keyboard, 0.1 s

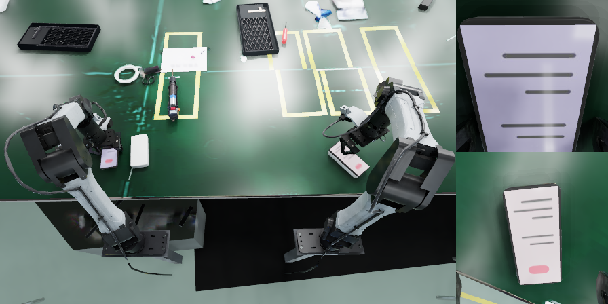R 405 730 405, -4 100 2, 85 2 53, 98. L -474 834 448, 1 100 -2, 99 -1 16, 82. Camera 848, -2 89 46, 100 2 0

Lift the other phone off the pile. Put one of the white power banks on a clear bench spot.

R> r1 L> d2 r11
